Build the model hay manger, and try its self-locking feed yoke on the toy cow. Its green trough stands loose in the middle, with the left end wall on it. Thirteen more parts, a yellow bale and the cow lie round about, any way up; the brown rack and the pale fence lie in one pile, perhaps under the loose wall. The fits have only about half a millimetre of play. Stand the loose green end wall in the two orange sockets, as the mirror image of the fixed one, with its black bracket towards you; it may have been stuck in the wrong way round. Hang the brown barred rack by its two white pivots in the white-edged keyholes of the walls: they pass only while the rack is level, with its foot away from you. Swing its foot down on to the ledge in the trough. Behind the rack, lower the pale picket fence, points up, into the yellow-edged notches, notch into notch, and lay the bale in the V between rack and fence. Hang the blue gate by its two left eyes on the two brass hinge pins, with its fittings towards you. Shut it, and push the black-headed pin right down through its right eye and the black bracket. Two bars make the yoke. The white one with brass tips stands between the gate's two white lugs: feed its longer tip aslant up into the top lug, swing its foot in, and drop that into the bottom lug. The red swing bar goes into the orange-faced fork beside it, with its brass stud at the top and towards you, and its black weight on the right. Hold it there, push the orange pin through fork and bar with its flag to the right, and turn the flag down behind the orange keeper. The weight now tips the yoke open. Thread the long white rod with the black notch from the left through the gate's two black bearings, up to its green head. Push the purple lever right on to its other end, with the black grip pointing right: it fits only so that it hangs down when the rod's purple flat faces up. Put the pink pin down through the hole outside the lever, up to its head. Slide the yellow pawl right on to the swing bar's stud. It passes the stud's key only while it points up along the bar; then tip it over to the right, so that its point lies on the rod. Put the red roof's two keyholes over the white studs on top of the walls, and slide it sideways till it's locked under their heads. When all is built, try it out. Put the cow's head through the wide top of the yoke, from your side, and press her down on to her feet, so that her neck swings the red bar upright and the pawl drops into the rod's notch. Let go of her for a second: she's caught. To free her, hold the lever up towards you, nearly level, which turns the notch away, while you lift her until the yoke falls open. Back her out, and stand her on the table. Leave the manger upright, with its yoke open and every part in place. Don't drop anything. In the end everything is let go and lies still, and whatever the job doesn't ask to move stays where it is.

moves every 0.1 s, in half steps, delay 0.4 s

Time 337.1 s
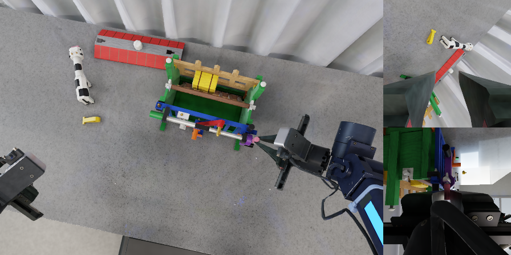C578 R534651275420547537458501409010 L413632262498576566444445562032

R500502500498500500525
R500502500498500500525
R500500500500500500519
hold
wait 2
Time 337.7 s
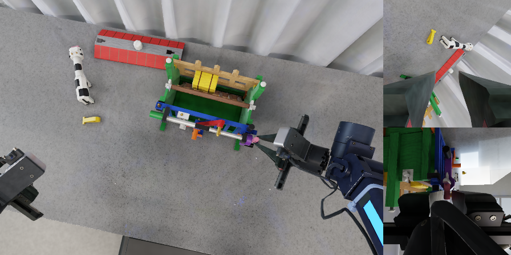C578 R534651275420547537458500409032 L413632262498576566444445562032

hold
R513478494 L502510512493484485495
R526456485499502496500 L504522526489468471495
R539448465499510482500 L504536538482448456500
R543456452497516468500 L505542544481434448500
R554474438494526452500 L506550546481426448500
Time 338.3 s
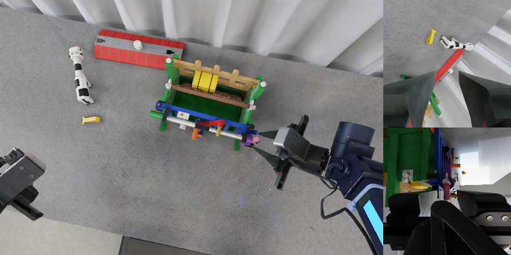C578 R535650275420547537458500409034 L413632262498576565441447561031

R563482429493532446500 L506554546480424451500
R571486427495540444500 L504558546478420455500
R573486429497542446500 L503558544479418457500
R573484429499548447500 L505562542477416461500
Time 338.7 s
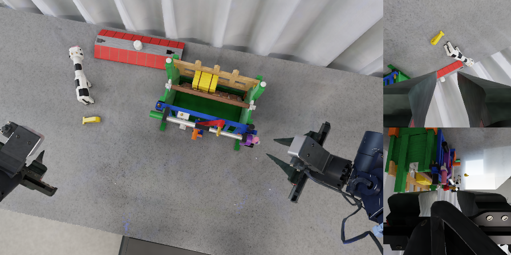C578 R542641266433560543450506414034 L414641269500585553411476538028

R574482431504550449500 L505562542478416463500
R574478433506552452500 L505564540476416467500
R572476435509552456500 L505564540475414472500
R563476441510548464500 L504566538476412476500
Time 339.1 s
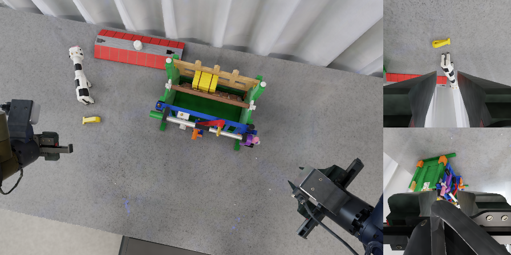C578 R555637249474579556434527430034 L416654279501592538402508484028

R556478448511544470500 L504568534474412478500
R536484472509528480500 L501570530473410482500
R519488493506514489500 L501572528473410486500
R509492503503504495500 L501570520474416490500
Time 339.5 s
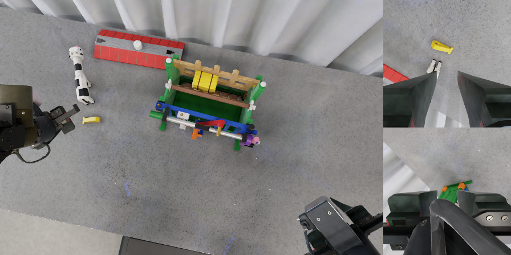C578 R566634237508579561426546451034 L417665287502596527422518440028

R507492503 L500568512475422494500
R507492503 L499560504477434498500
R507490503 L499554496480446501500
R507492503 L499534492486468502500
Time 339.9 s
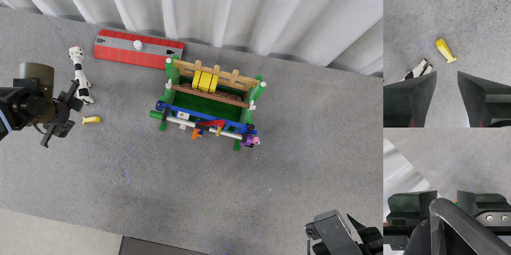C578 R569633233521577561425552460034 L418677295502599514467514407028

R505494503 L496518488492486503500
L494510489495496505500
L494508489495500505500
L494508489495500505500
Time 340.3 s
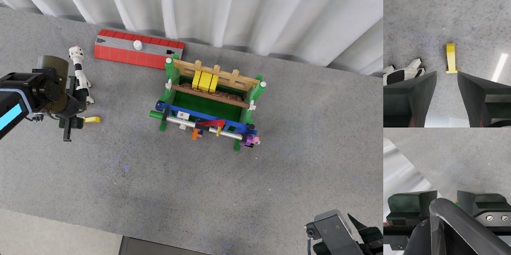C578 R570633234521576562425553460034 L419685297502600505501505400028

L494508489495500505500
L494508491
L497506494
L497502496
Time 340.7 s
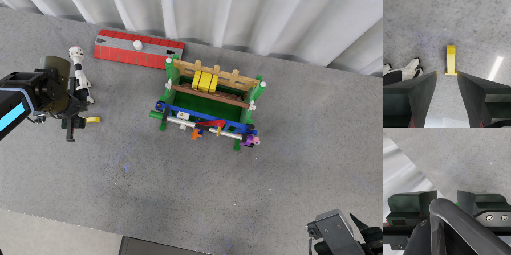C578 R570632234522575562425554461034 L419685297501600504502504400028

hold
hold
hold
L500510500
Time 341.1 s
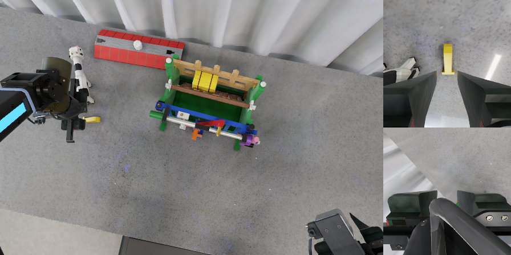C578 R570632234522575562425554461034 L419686296500600502502502400028

L500520500
L498526502
L498526502
L500526502
L500528502
L498520502
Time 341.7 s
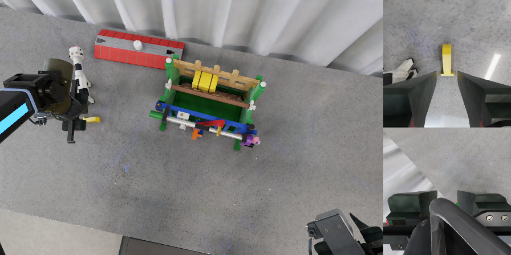C578 R570632234522576562426554461034 L418689296499600502502502400028

L498512502
L498506500
L498504500
hold
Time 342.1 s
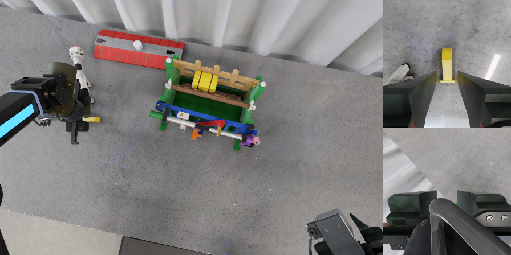C578 R570632234522576562426554461034 L419694296499600502502502400028

hold
hold
hold
hold
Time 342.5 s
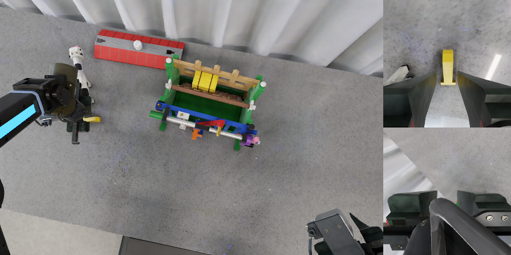C578 R570632234522576562426554461034 L419694296499600502502502400028

L500502500500502500472
L500500500500502500472
L500500500500500500486
L500500500500500500489
L500500500500500500489
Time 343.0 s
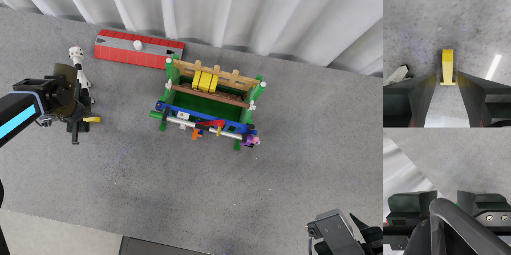C578 R570632234522576562426554461034 L418694296499600502502502400014

L500500500500500500489
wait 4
L500486500
L500472500
L508448501502506498490
L519430503503514495490
L547420502510536486490
L573420500513554480490
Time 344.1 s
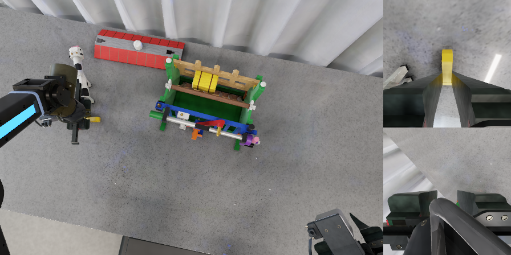C578 R570632234522576562426554461034 L418693296499600502502502400011

L587420498518568475490
L590424493522572474490
L589424489526574475490
L589422489530574475490
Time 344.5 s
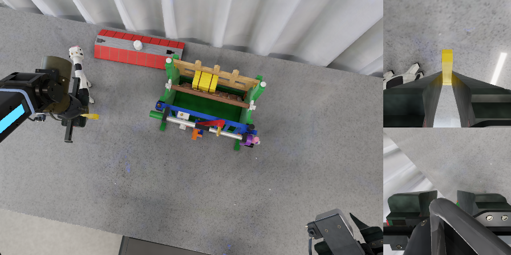C578 R570632234522576562426554461034 L425680296506600506484507402011

L589420487533574476490
L586420483535574478490
L588424479539574477490
L587428477542574475490
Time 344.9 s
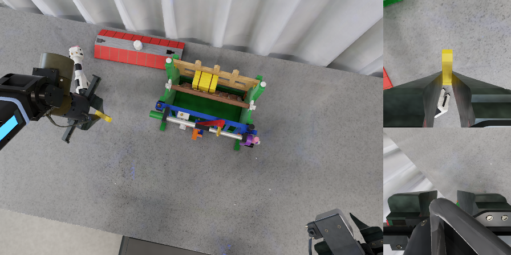C578 R570632234522576562426554461034 L442665293528595513442528423011

L590434479547576476490
L592438480549576476490
L596444482553576475490
L597450484556576472490
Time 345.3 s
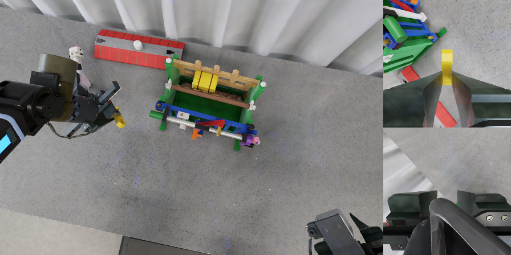C578 R570632234522576562426554461034 L455655289545588515422547458011

L597458484560576472490
L597462484562574469490
L598472481562572469490
L598480481564572469490
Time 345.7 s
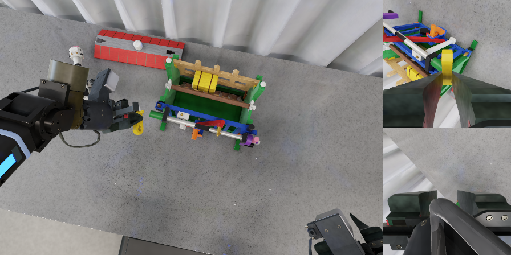C578 R570632234522576562426554461034 L471647285563576513422562510011

L597486475565570467490
L595484472567568462490
L589482465568566460490
L584486455566564460490
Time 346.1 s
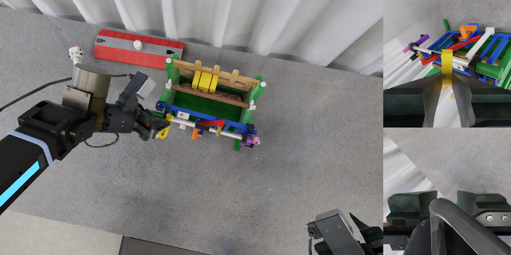C578 R570632234522576562426554461034 L488645282579561506449560562011

L571486454562558461490
L561486455556552462490
L549484467547542466490
L541484477539534469490
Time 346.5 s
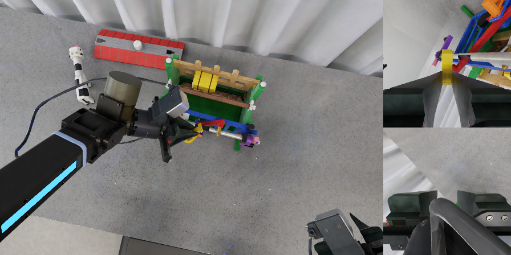C578 R570632234522576562426554461034 L504646276589545492490535593011

L528480499525522478490
L521480519514514486490
L513482514507508491490
L504486499501506494490
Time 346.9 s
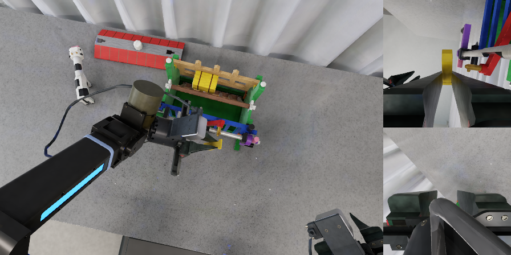C578 R570632234522576562426554461034 L513647270592533480519507598011

L501486494499506494490
L503486493499506494490
L503486495501506494490
L503486495501506494490
